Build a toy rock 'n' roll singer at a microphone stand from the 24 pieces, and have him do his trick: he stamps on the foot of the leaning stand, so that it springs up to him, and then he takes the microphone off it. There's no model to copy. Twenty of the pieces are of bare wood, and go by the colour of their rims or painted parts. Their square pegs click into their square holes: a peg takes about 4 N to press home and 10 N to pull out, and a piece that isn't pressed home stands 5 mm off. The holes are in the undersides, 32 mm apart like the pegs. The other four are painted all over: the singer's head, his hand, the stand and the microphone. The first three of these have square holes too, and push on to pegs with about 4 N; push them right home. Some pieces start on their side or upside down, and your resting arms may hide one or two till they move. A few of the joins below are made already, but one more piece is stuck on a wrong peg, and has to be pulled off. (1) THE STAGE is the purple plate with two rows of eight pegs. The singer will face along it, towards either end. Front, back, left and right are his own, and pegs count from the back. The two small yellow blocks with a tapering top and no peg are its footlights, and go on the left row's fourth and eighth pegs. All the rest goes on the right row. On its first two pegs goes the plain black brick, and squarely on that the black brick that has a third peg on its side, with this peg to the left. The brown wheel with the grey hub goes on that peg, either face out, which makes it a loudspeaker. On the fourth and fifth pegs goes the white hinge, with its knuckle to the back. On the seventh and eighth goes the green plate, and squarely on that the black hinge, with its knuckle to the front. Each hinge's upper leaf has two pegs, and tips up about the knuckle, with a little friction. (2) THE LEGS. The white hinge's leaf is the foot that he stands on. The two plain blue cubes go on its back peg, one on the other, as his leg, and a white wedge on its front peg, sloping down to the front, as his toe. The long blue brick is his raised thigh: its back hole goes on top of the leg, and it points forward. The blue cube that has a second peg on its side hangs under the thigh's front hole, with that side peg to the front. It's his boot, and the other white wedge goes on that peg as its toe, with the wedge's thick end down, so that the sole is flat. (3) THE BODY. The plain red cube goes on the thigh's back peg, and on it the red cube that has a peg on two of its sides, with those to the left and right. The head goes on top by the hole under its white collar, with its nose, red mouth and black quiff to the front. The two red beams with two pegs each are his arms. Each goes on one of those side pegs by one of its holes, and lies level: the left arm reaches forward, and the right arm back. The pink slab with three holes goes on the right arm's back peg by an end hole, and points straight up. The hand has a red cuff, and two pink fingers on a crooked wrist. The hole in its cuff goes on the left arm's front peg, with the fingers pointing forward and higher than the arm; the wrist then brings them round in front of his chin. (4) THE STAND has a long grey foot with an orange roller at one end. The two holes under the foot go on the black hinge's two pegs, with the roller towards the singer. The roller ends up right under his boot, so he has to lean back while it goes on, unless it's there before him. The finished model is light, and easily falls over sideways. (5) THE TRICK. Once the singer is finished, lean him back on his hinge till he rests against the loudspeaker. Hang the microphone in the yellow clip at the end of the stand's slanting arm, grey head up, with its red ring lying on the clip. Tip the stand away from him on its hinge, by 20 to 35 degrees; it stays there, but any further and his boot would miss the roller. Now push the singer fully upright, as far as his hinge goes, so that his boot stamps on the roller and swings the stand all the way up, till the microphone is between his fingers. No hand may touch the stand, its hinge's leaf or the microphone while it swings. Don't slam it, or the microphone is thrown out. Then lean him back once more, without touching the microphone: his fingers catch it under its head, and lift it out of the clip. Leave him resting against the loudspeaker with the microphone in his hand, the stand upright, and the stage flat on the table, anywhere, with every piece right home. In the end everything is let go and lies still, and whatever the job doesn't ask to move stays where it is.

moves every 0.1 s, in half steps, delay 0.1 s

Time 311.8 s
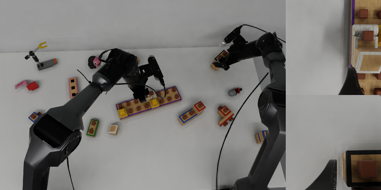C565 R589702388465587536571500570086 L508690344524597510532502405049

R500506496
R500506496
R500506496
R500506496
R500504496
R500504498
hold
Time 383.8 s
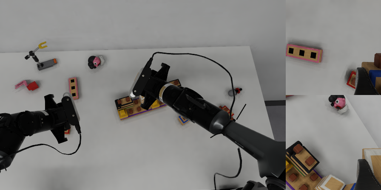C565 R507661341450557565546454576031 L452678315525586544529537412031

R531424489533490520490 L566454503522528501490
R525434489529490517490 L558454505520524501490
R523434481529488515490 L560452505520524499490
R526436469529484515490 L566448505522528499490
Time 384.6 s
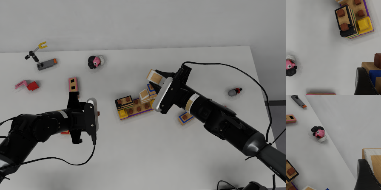C565 R516646331433529569544441568030 L473668313540579547502550414031

R511462438523478513490 L570444495520526495490
R509468428521474511490 L572444491520528495490
R510474426519474511490 L571446489520526495490
R506480420517474511490 L571448485520526493490
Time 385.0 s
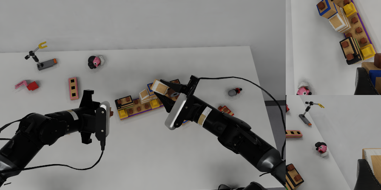C565 R518643320423517562539436566030 L484661311549573547491558419031

R502486416515472511490 L571448481520526493490
R502490414514472511490 L571446477518526493490
R500496416512472511490 L566446469518524491490
R500500422510474508490 L556450467516522491490
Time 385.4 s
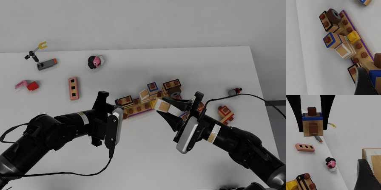C565 R518643306414509550532433567031 L496654306559568544482565426031

R497500432508476508490 L545454470516520493490
R499500444508480506490 L535452474516516493490
R498498458506486506490 L527456481514512493490
R489496473506488506490 L516464491510506492490
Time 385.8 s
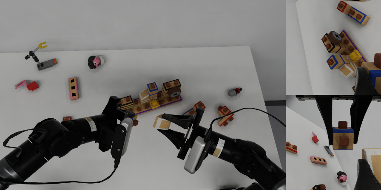C565 R518644296408505540526432568031 L502651301564565541476568431031

R483496485504492504490 L508472498508502494490
R480494491504492504490 L506476500508502494490
R480496495502494504490 L504476500508502494490
R480500497500494504490 L504476500506500494490
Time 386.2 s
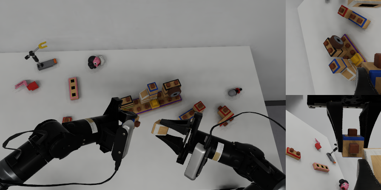C565 R516644293407503536524430567031 L502650301565564541475569432031

R480500497500494504490 L504478500506500494490
R482500497502496504490 L504478500504500494490
R486498497 L504478500504500494490
R490496500 L504478500504500494490
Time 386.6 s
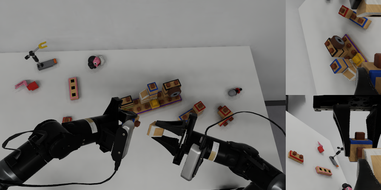C565 R514645292406502534523429567031 L502650301565564541475570433031

R494494502 L504478500504500494490
R496496502 L504478500504500494490
R498496502 L504478500504500494490
R498496504 L504478500504500494490
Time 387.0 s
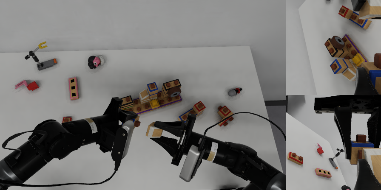C565 R513645292406501533523429566031 L502650301565564541475570433031

R498498504 L504478500504498494490
R498498504 L504478500504498494490
R498496504 L504478500504498494490
R498496504 L502478500504500496490
R498496504 L502478502504500496490
R498496504 L502478500504500496490
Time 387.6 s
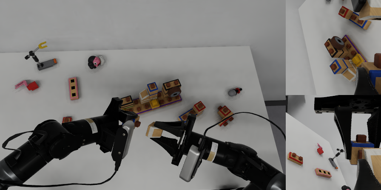C565 R513645292406501533523429566031 L503649301565563541475570433031

R498496504 L502482500504500496490
R498496502 L502482500
R496496502 L502482500
R498496502 L502484500
R498496504 L502484500
R498496504 L502482500
R498496504 L502482500
R498496504 L502484500
R498496504 L502484500
R498496504 L502482500
R490498508498500504490 L502482500
R483500511498500506490 L502484500
R481498511498500506490 L502482500
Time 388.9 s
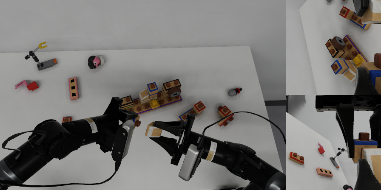C565 R512646293406501534523431568031 L503649301565563541475570433031

R482494509500500508490 L502482500
R482494509500500508490 L502484500
R486488505502500506490 L502482500
R488492505 L502482500
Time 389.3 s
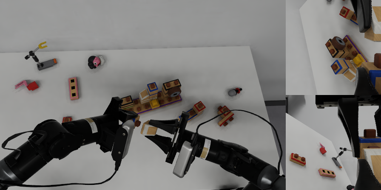C565 R509648294406501534525432569031 L503649301565563541475570433031

R488496503 L502484500
R492494504 L502482500
R494490502 L502482500
R496488502 L502484500
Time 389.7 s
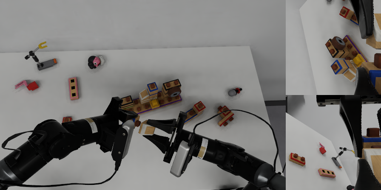C565 R509649295406501534525432569031 L503649301565563541475570433031

R496488500 L502482500
R496488500 L502482500
R496488500 L502482500
R496488502 L502484500
R496488502 L502484500
R498490502 L502484500
R498490500 L502484500
R498490502 L502484500
R498490502 L500486500
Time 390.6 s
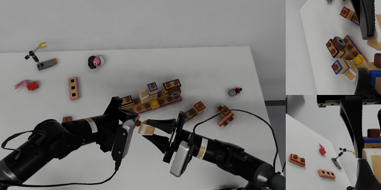C565 R508649295406500534525432569031 L503649301566563542475570433031

R498490502 L500486500
R498490502 L500488500
R498490502 L502490500
R498492502 L500492500
